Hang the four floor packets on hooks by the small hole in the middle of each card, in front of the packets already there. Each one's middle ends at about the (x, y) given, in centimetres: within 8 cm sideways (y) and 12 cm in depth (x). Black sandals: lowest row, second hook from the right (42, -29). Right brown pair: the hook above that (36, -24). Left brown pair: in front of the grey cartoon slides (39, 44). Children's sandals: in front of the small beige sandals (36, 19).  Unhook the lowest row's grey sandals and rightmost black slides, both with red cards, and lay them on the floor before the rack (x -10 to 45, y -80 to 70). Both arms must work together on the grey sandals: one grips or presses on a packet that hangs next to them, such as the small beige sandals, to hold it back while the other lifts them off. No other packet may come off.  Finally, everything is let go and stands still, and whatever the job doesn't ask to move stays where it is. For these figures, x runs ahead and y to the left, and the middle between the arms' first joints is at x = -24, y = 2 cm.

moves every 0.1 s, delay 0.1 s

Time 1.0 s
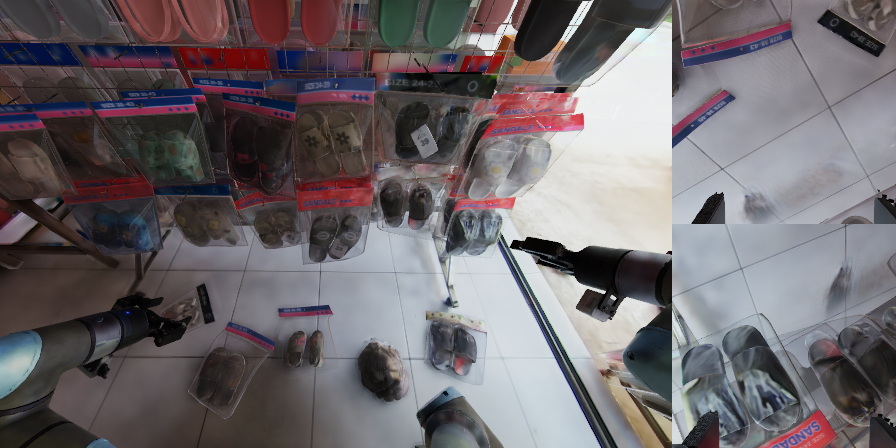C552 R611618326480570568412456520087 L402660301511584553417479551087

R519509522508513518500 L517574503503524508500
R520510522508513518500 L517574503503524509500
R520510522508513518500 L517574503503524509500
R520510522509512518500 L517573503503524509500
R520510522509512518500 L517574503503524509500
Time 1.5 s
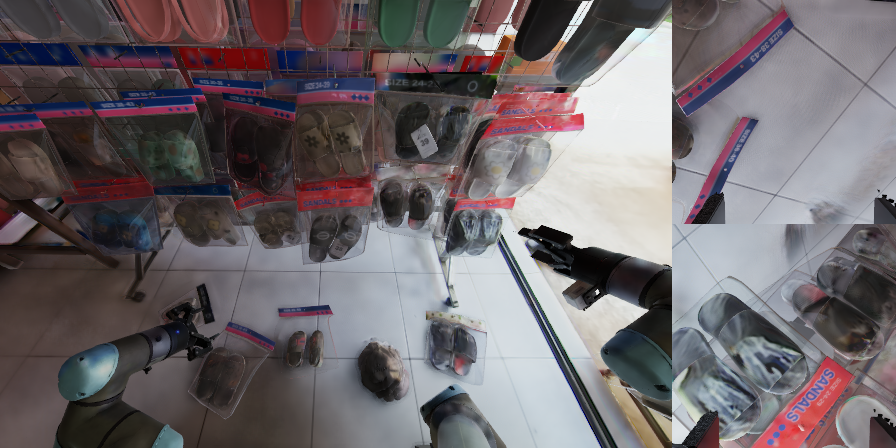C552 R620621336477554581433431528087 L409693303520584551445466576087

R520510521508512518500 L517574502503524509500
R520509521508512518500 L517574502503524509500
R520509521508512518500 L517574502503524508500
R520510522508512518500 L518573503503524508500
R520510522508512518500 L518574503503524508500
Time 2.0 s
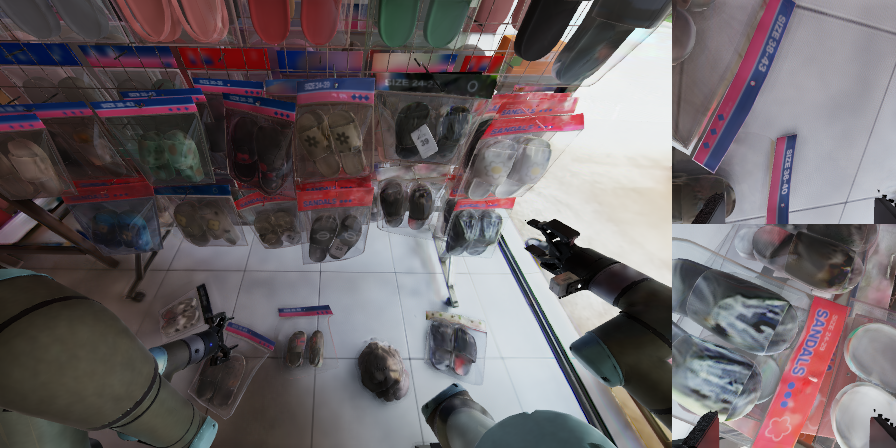C552 R629625346481537591461412527087 L417726304527584547482456588087

R519510522508512518500 L517573503503524509500
R519510521508512518500 L517571503503523509500
R520510521508512518500 L516568503503522508500
R517508517506510514500 L512552502502517506500
R512506514505508511500 L509538502502513504500
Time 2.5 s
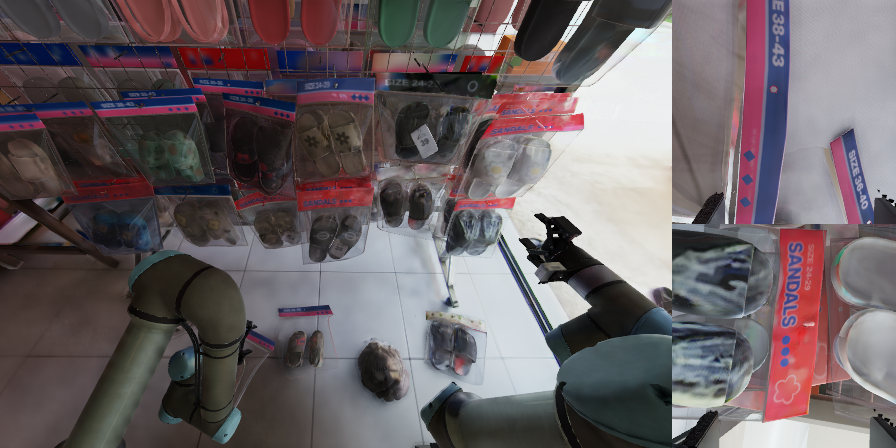C552 R638629355491521597491402520087 L424758306531586540520452586087

R506503507502504505500 L505517501501506502500
R503502503501502503500 L502508500
hold
hold
hold
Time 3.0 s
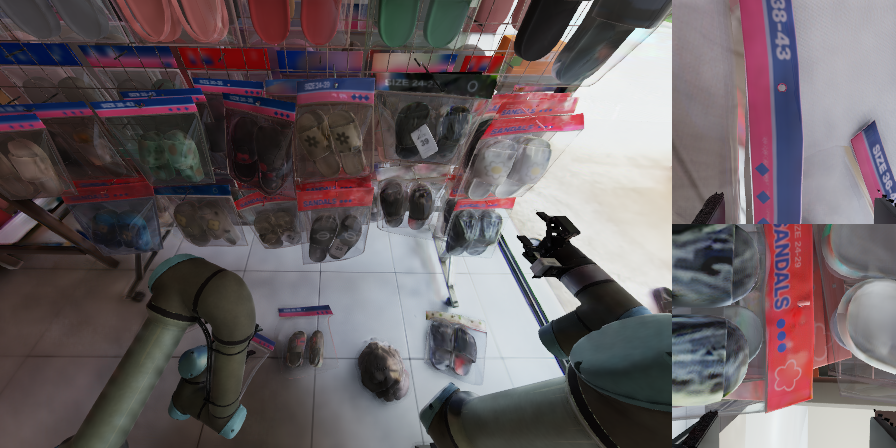C552 R640631358495517598499402517087 L426765306532586539528452583087

hold
R500502511500500499475 L501508501500500500472
R499504523500500499475 L501517501500500500472
R498507535500499499476 L502522502500500500473
R498508538501499499491 L502519502500500500487
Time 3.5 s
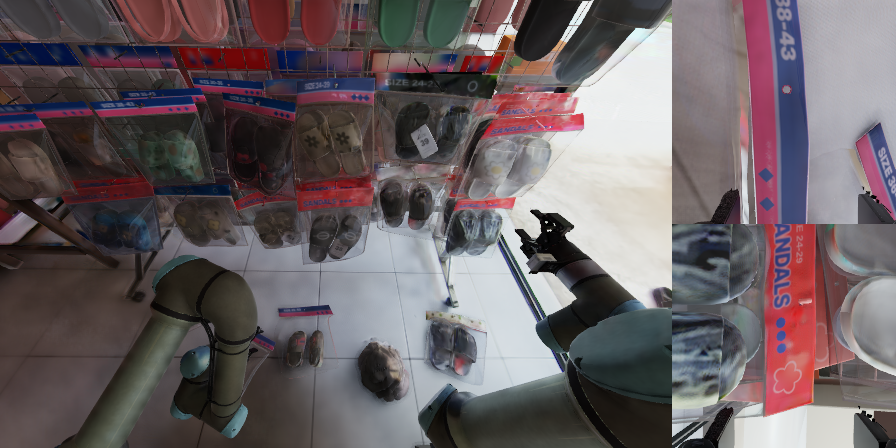C552 R640631363495517598498402517067 L426768306532586539528452583065

R498508539 L503516503
R498507537 L503515503
R499506529 L504514504
R499505522 L504513504
R499504517 L503512503
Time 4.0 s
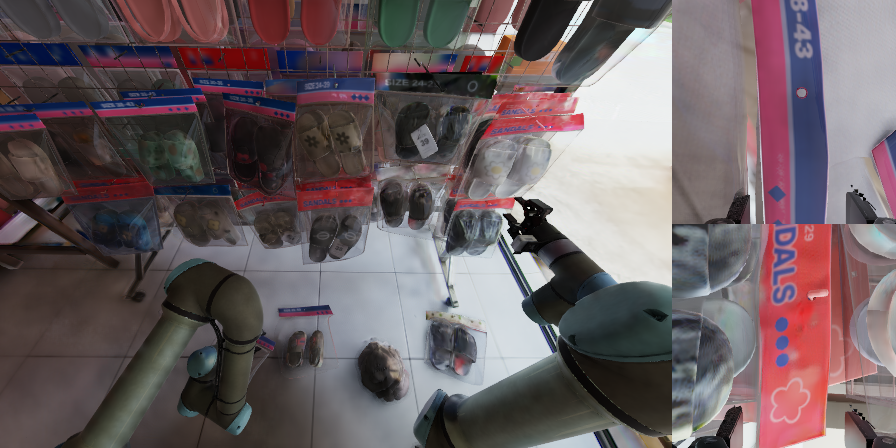C552 R639634378495516599497401516063 L427775308532586539528452583059

R499503516 L502510502
R500502510499500500460 L502506501500500500460
R500502505499500500460 L501503501500500500460
R500502501500500500460 L501501500500500500460
R499500501500500500460 L500501500500500500460
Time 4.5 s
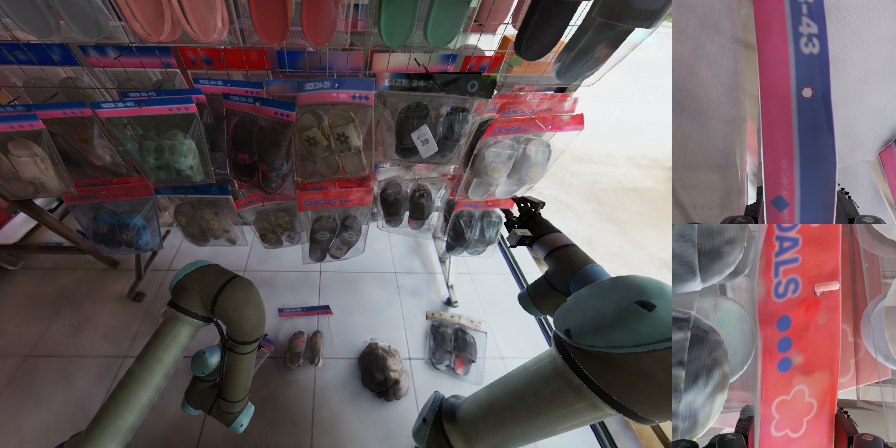C552 R639635383495517598497401517046 L428778309532586539528452583040

R499500501500500501460 L500501500500500500462
R499501501500500501460 L500501500500500500462
R500500500501500500460 L500501500500500500462
hold
hold
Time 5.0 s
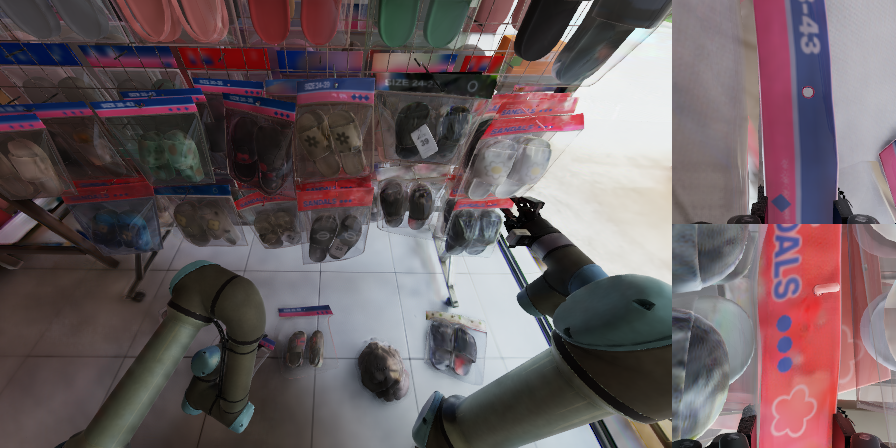C552 R639635383495516598498401516045 L428778309532586539528452583037

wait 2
R500498497
R500496493
R500495490
R500496489
R500494489 L500491505504498500490
R500492490 L499481509509496500490
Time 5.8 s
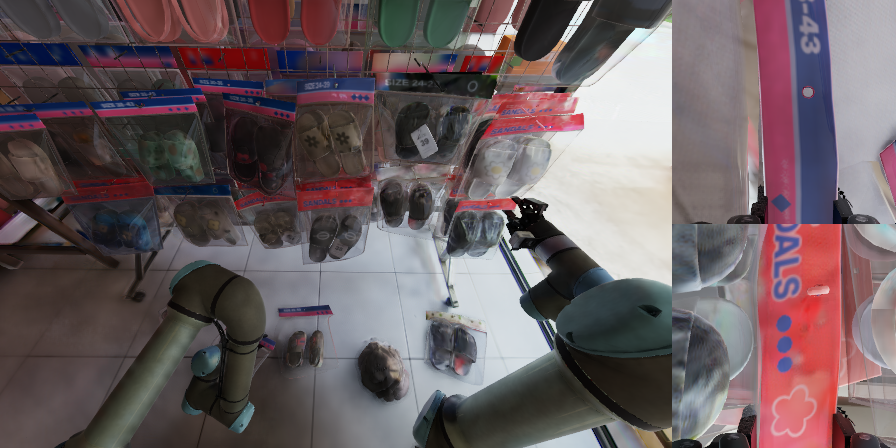C552 R639634380495517598498401516045 L428778309532586540528451583037

R500491488 L498471513514494499490
R500492486 L497468514516493499490
R501493478 L497467516516492499490
R501492472 L498467516517492499490
R500501458499500500490 L497467515517492499490
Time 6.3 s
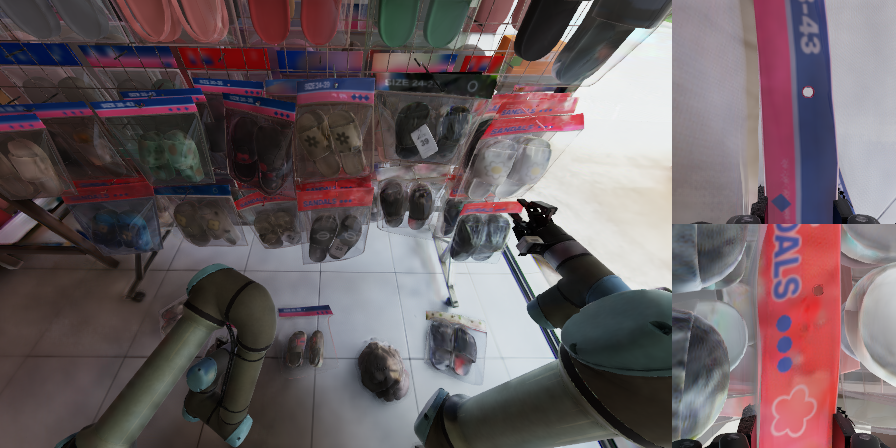C552 R639631373495517598498401516045 L427765315528574561519434572037

R497510448498500500490 L497467515517493499490
R485534463493501499490 L497466515516492500490
R473551486488501498490 L498465516517492499490
R464565506485501497490 L498461515517492499490
R463566508485501497490 L497459516517493499490
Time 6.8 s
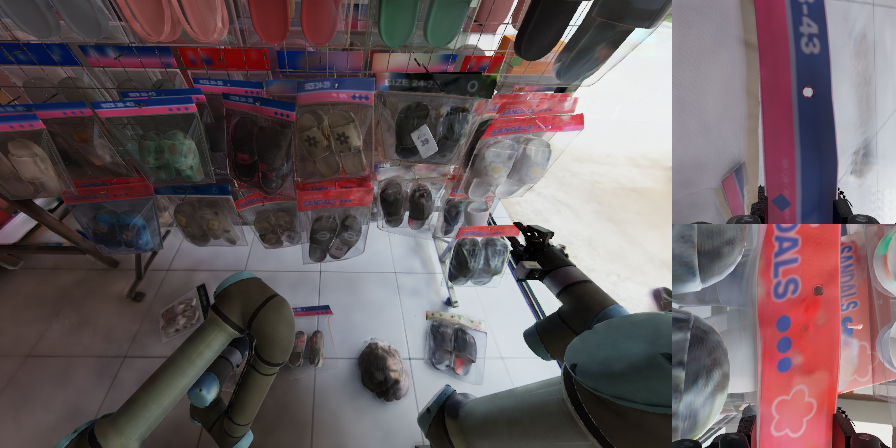C552 R633643359496527596497404526045 L426749322520555581511416554037

R463567509485502498490 L495457515513494500490
R463566509485502498490 L493455515509495500490
R463566509485502498490 L491454514506497499490
R463566509485501497490 L490455514505497499490
R463566509485501498490 L490456514504497500490
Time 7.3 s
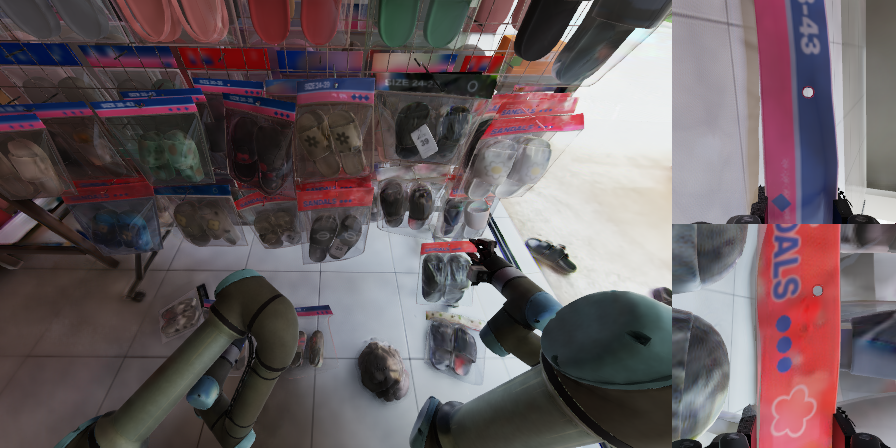C552 R617673363500549587494413549045 L423730329513540591506408540037

R464565509485501498490 L490456514503497500490
R464565509485502498490 L489456514503497500490
R464565509484502497490 L489456514504498500490
R463566509485501497490 L490456514504497500490
R463565509485501498490 L489456514504497500490
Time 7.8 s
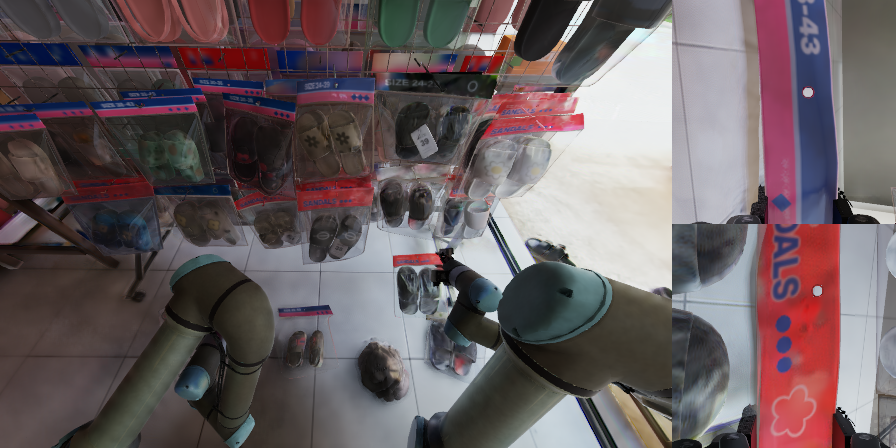C552 R600703367504568573492427568045 L419711336509535593504406535037

R463566508485501498490 L490455514504497499490
R464565509485502498490 L488455514504498500490
R464565508485502497490 L489455514504498500490
R464565509485502498490 L489456513503497500490
R463565508485501498490 L490456513504497499490
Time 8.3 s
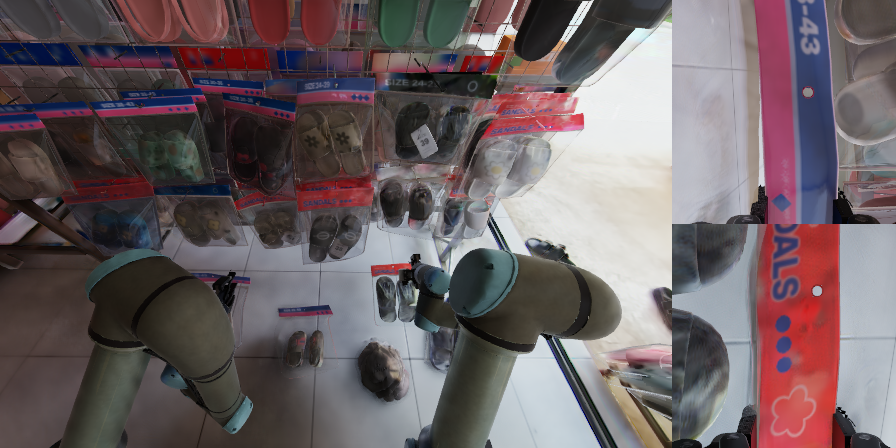C552 R584733371508583555492446584045 L414691342505529595503404529037

R464566508485501498490 L489455513504497499490
R470562507486501498490 L489456514504497500490
R478559507487501498490 L489455514504497500490
R488554506488501499490 L489455514504497500490
R494552506489500499490 L489455514504497499490
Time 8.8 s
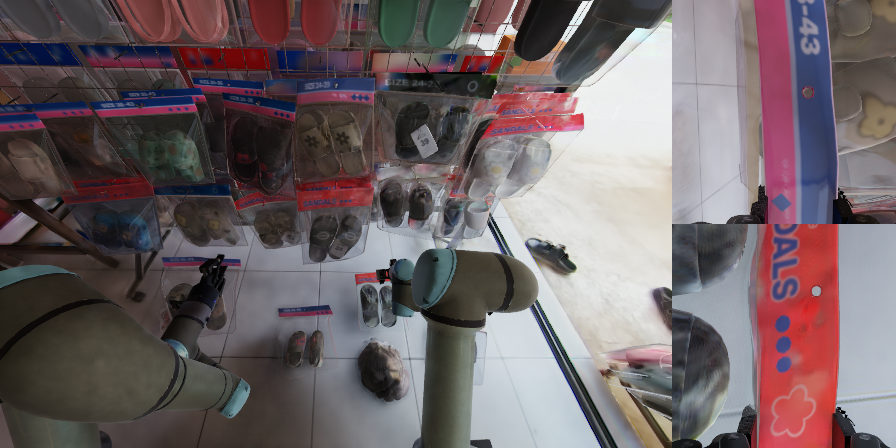C552 R571761375512593535492466594045 L409672348501524597501403524037

R499538504492500499490 L490455514504498500490
R500527502495500499490 L489456514504498500490
R500516499496500500490 L489455514504498500490
R499515499496500500490 L489455514504497499490
R499509499498500500521 L491461511503497499490
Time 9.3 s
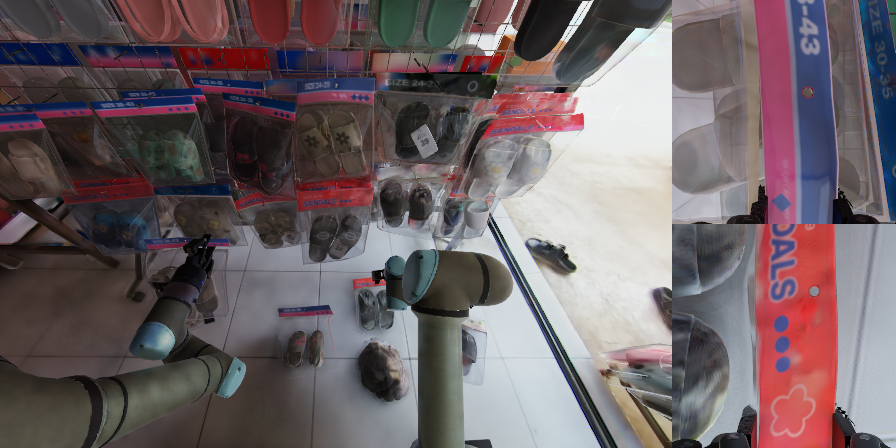C552 R570775376513596525492476597045 L404652355497519598500402519037

R500504499499500500521 L492469509503498500490
R500500499500500500521 L496483504
R500500499500500500515 L498492502
hold
hold
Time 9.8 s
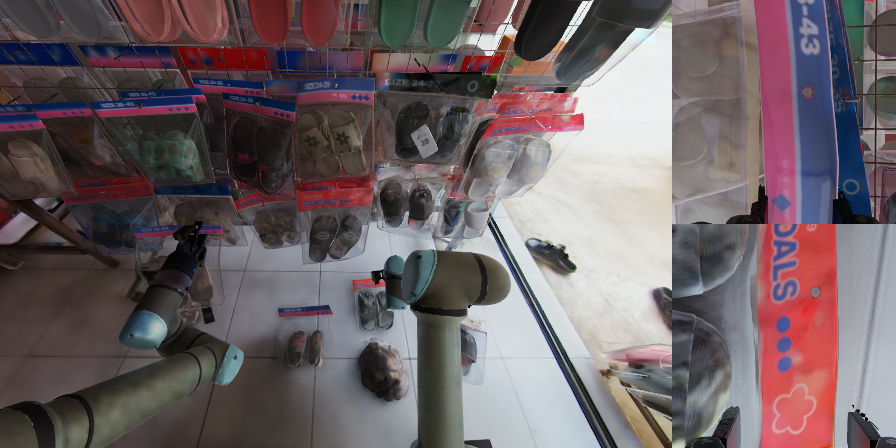C552 R570777376512596523492478597066 L402643358495516599500401516037

hold
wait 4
R498490498 L500493509
R497479495 L501487517
R494461490 L501478528502501500490
R492451487 L501477532
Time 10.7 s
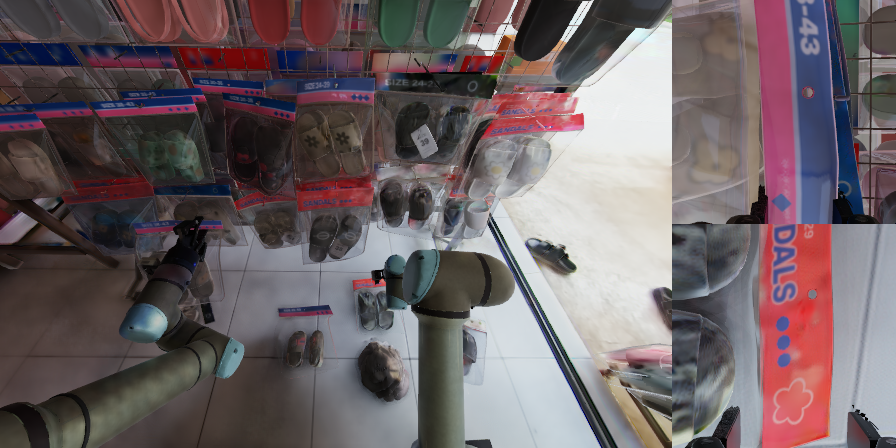C552 R569772375513596523492477597066 L402640361495515599500401515037

R478457472 L500479533503501500490
R466470459 L500483530
R454488448500500499500 L499492525
R451495448501500498500 L499497523
R444501454501501496500 L499503518
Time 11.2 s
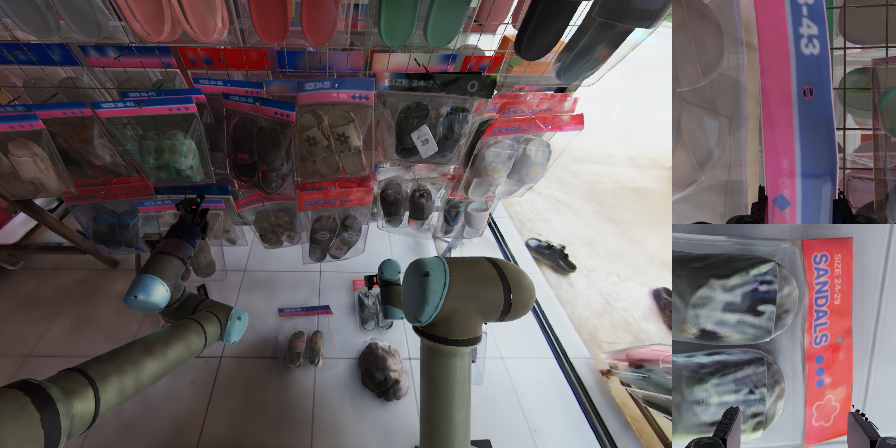C552 R556758359513596523492477597066 L403632374497513599500401513037

R439501461502501495500 L499503514
R433500473503502493500 L499505511
R431501478503502492500 L499506510
R429502485503503491500 L499506510
R429503486503503491500 L498505510
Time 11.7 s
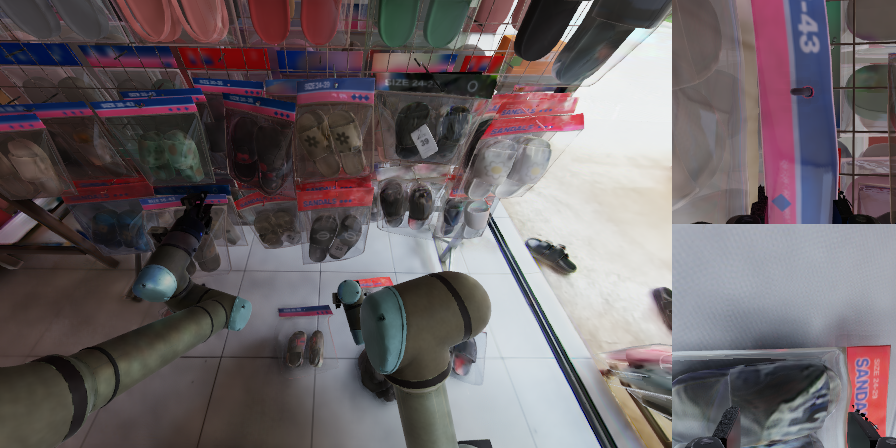C552 R527757344523593527492474596066 L402634380497513599500401513037

R428502487504503490500 L499503507
R428503486504502490500 L499502503
R431502487504502491500
R434503487503502491500
R450502490502502493500
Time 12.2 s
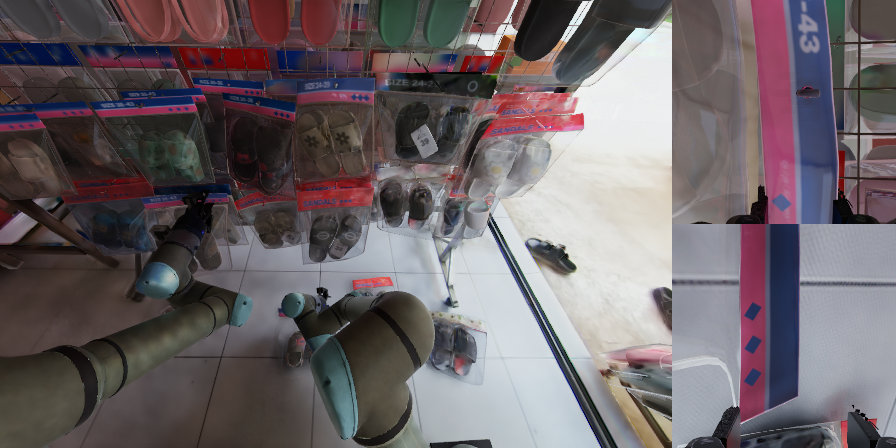C552 R495758338538587531492470595066 L402635382496513599500401513037

R463502493502501495500
R485502496
R493502498
R501502499
hold
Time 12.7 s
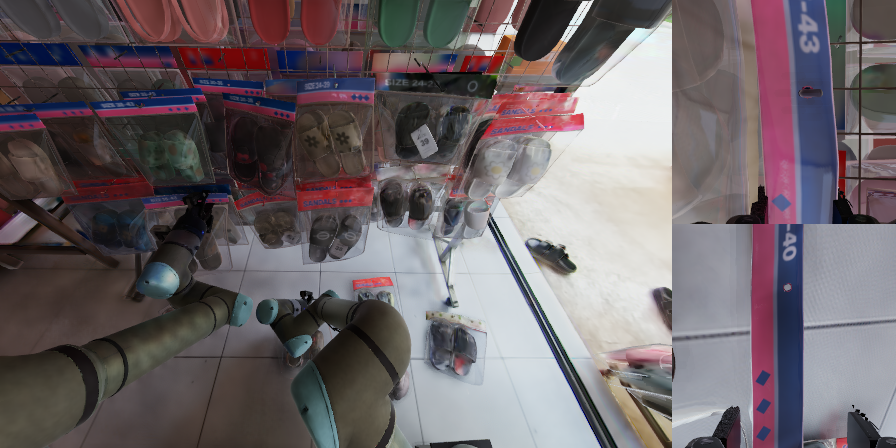C552 R483758336543584532492468594066 L402635382496513599500401513037

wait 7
L500500500500500500524
L500500500500500500524
R501509501 L500500500500500500524
R503518501 L500500500500500500519
R504522502 L500499491500500500507
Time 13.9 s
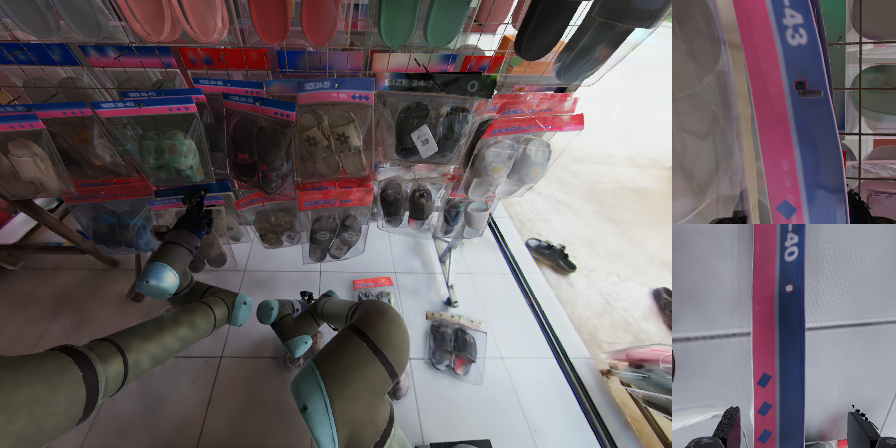C552 R484760336543584532492468594066 L402635382496513599500401513058

R504519502 L501498482
R503516503 L501495468
R504516503 L502494461
R504514503 L502493448
R504513503 L503492442
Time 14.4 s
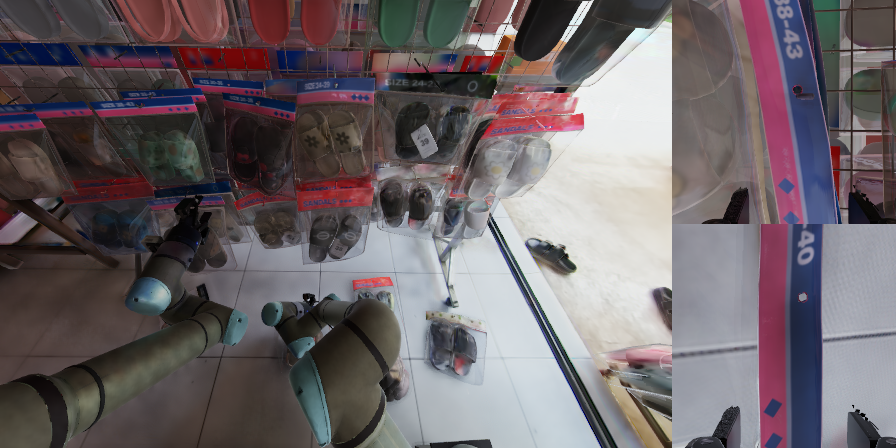C552 R485768337543584532492468594066 L402634371496513599500401513061

R504510503 L502492441
R504508503 L502492445
R503504502500499500460 L502494459
R501502501500499500460 L502495470
R500501500500499500460 L501498487
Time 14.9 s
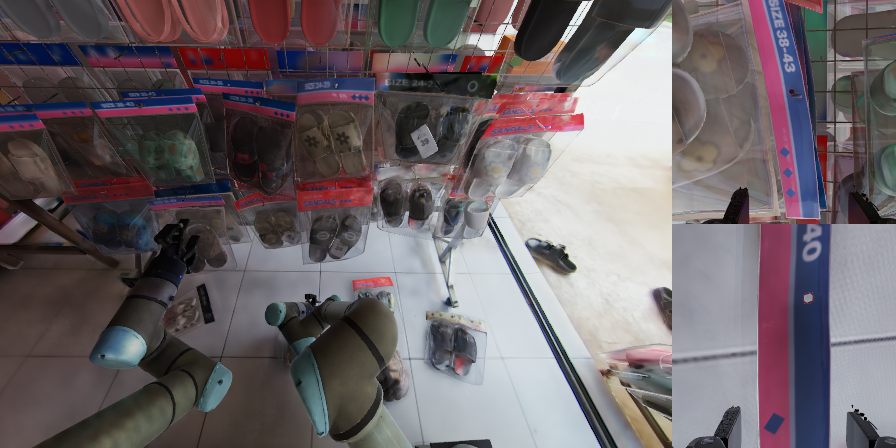C552 R487772338543584533491468594057 L403630347496513599500401513061

R501501499500500500460 L500500494
R500500499500500500461
R500500499500500500461
R500500500500500500461
hold
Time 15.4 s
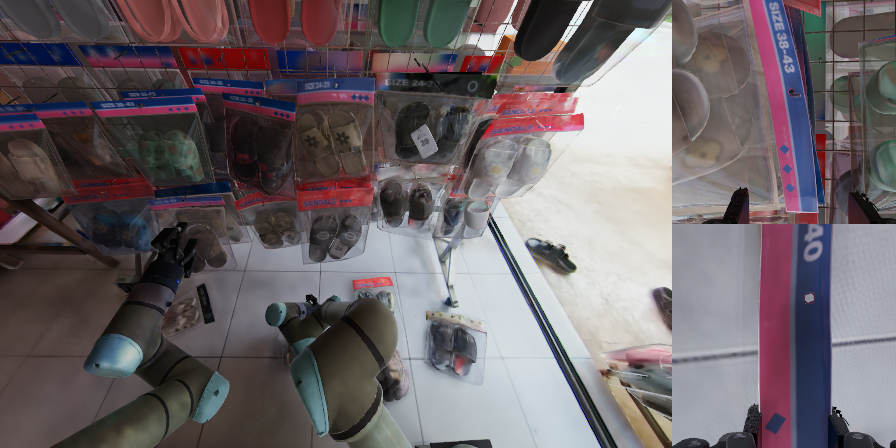C552 R487772338543584533491468594039 L403630345496512599500401512061

hold
R501491501504499502490
R502482501509497504490
R505466503518495508490
R505457504523493510490
R506453505527492512490
R505455505527492512490
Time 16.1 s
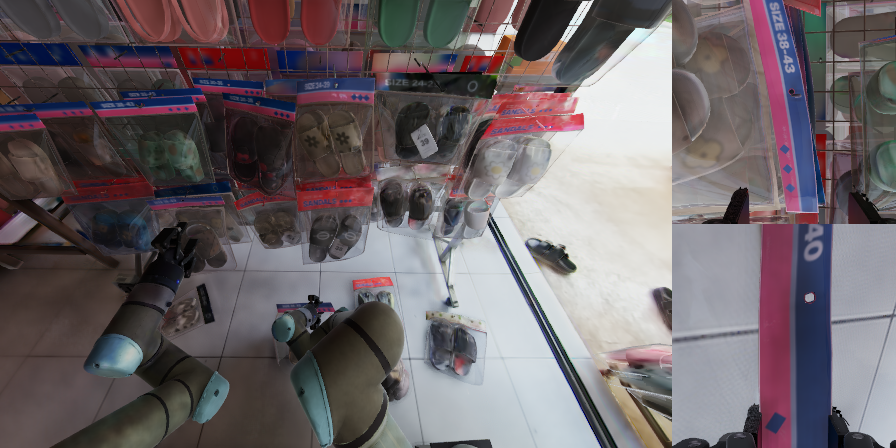C552 R489761339531578554489447584039 L403630345496513599500401513061

R506458504527492512490
R507461503527492512490
R508461503527492512490
R508460503527492512490
R513452503522493510490
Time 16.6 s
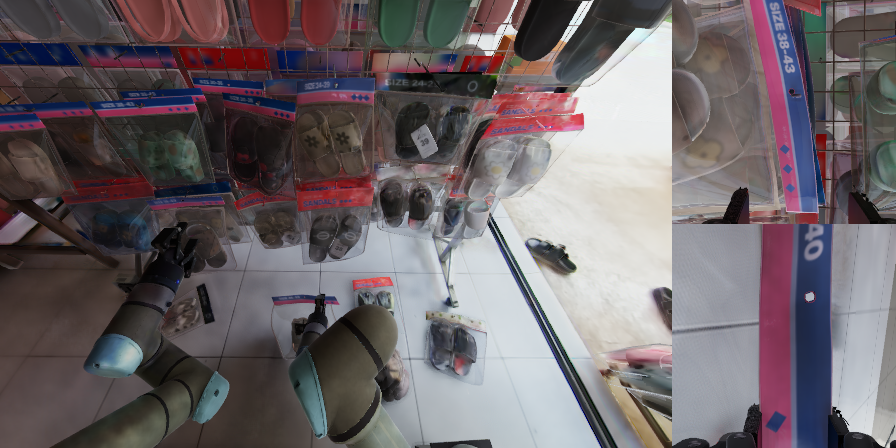C552 R491741341509551585495415552039 L403630345496513599500401513061

R518445502518494508490
R526436503511497504490
R530432503507499502490
R532430503
R533430503502500500490
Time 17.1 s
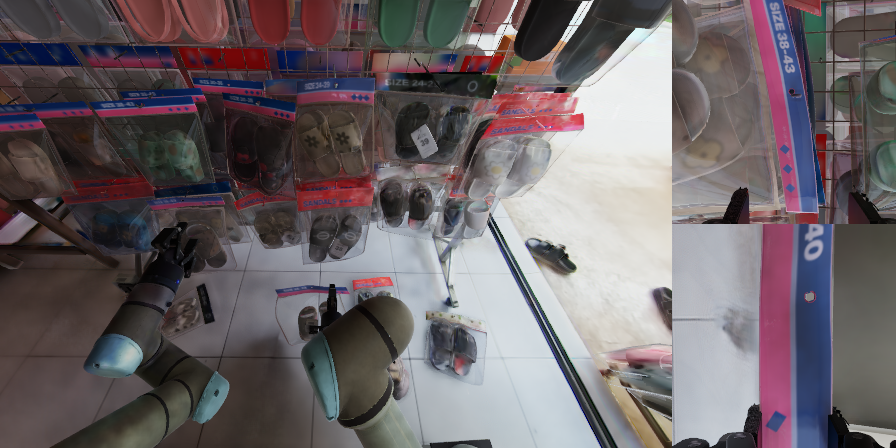C552 R501715342499532595500405532039 L403630345496513599500401513061

R532430503503499500490
R533430503503499500490
R533430503503499500490
R533430503
R533430503503500500490
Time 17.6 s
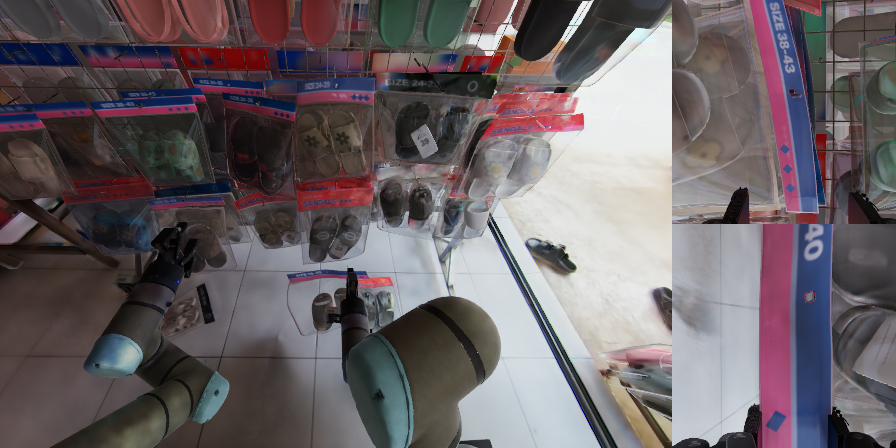C552 R516684343498529596499404529039 L403630345496513599500401513061

R533430502
R533430502503499500490
R533431502503499500490
R533431502503499500490
R533431502503500501490
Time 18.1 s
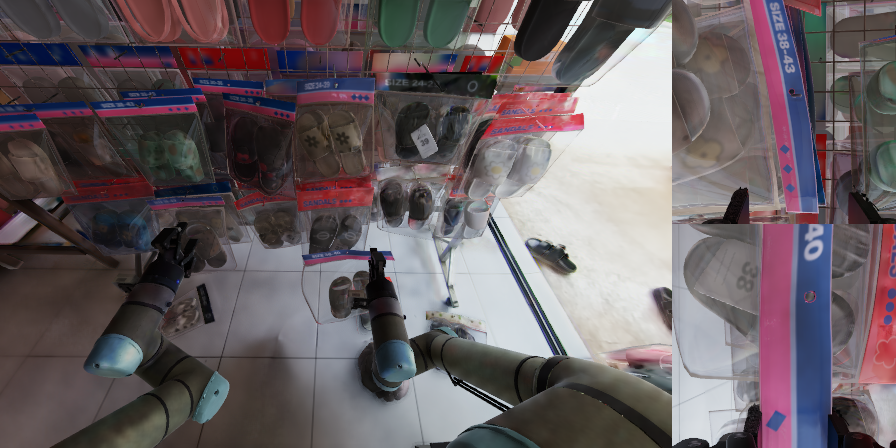C552 R531653344498525597499403525039 L403630345496513599500401513061

R533430502
R533430502503500500490
R533429503503499500490
R533430504503499500490
R533430506503499500490
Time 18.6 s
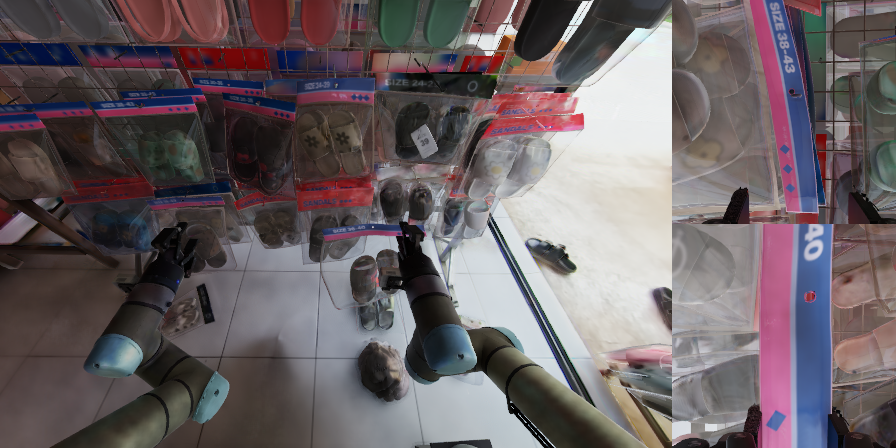C552 R546622345497522598499402522039 L403630345496513599500401513061

R532430507503500500490
R532430510503500500490
R532430511503500500490
R533431514
R532432515503499500490
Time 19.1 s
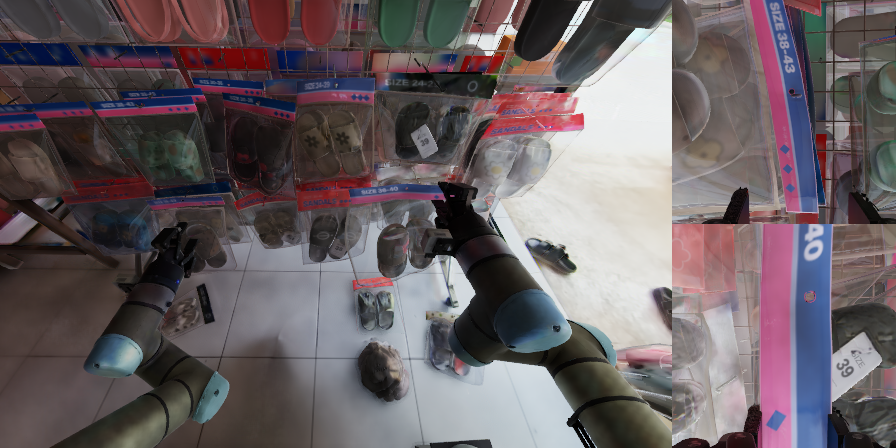C552 R561591350496518598499402518039 L403630345496513599500401513061

R530434516
R529436516503499500490
R522451512
R517465509
R508484504
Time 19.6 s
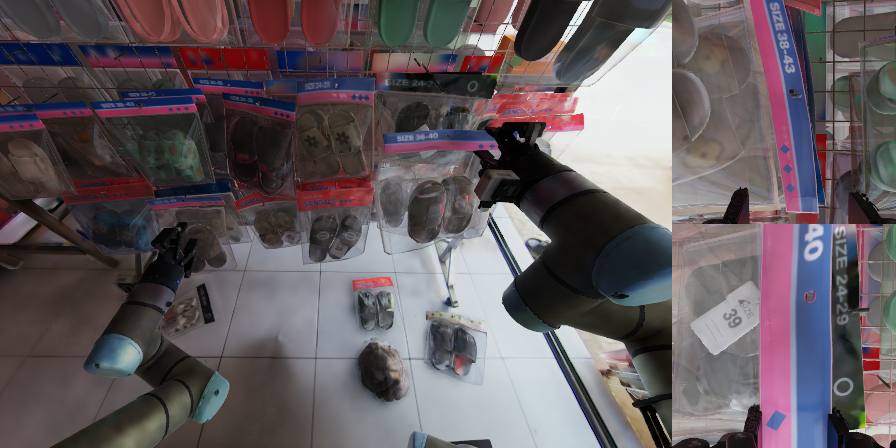C552 R573564356495515599499401514039 L403630345496513599500401513061

R504492502
hold
hold
R499493509502500500490
R498487518503499500490
R497479530504499500490
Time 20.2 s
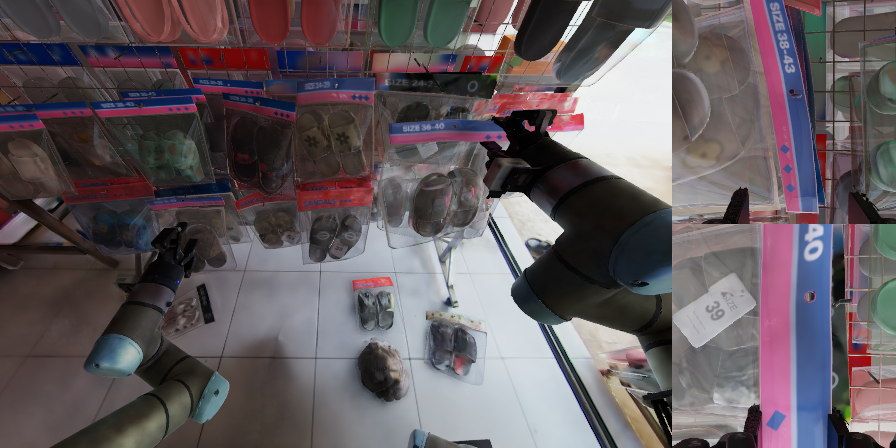C552 R574560359495513599499401513039 L403630345496513599500401513061

R497476534505498500490
R496479534504499501490
R497485530504499501490
R498493524
R499497521
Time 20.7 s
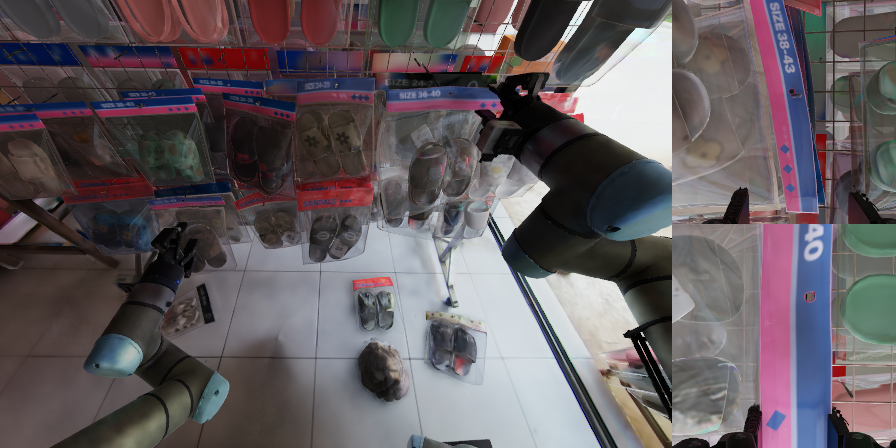C552 R573552373493507599500400507039 L403630345496513599500401513061

R499501516
R499502513
R500504510
R500505509
R499505509
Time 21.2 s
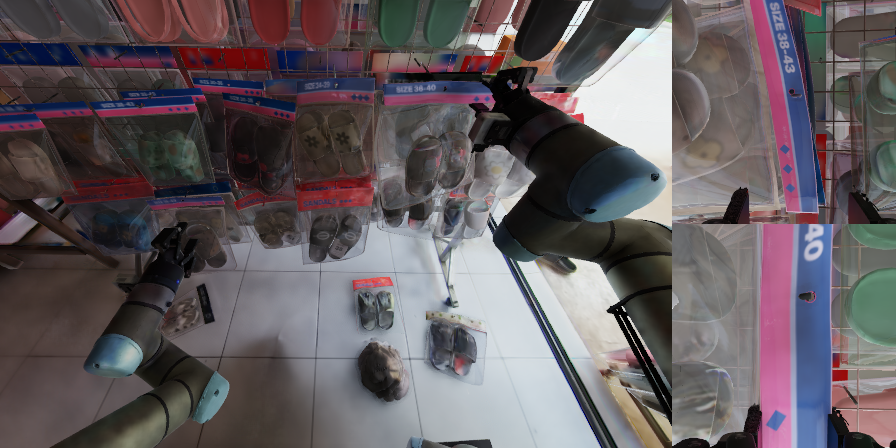C552 R573553380493507600500400507039 L403630345496513599500401513061

R499504509
R499502506
R500500503
hold
hold
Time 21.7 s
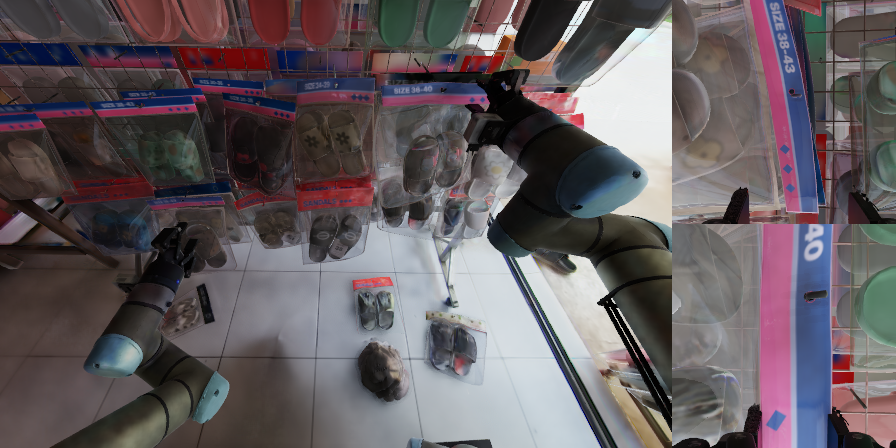C552 R572554382493507600500400507039 L403630345496513599500401513061

hold
hold
R500500500500500500527 L509500504498499497490
R500500500500500500527 L517500508496498494490
R500500499500500500527 L528499514494496489491
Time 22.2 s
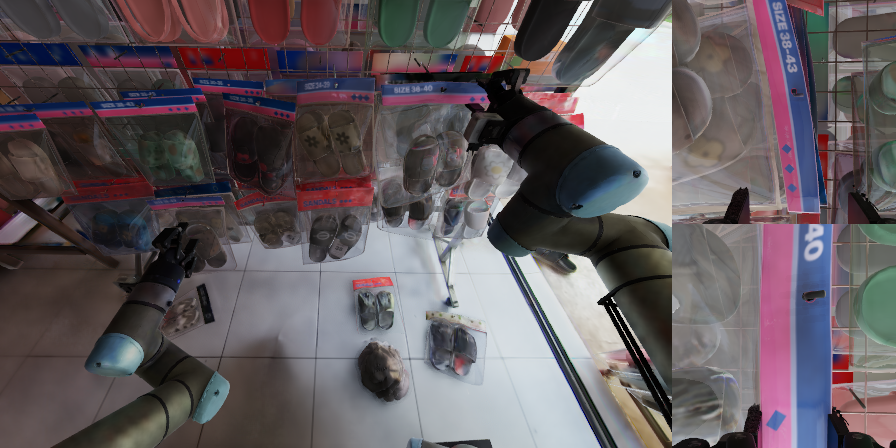C552 R572554382493507600500400507042 L405631346496514599498401514056

R500500499500500500521 L532499516493495488500
R501500489500500500509 L536499517493494487500
R502499479 L536499516492495487500
R503498461 L535499516492495487500
R503497451 L535499516492495487500
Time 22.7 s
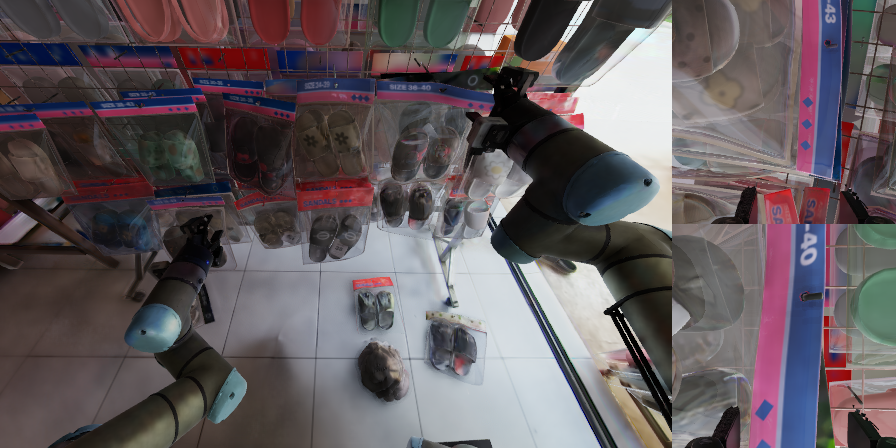C552 R573554378493507600500400507066 L419631353492527596478406524052

R493518453498499500517 L529499514494495489500
R483539464496498500517 L523499511495496491500
R473559481495497500516 L512500506498498496500
R471562489495497500500 L506500502
R470565496495496501500
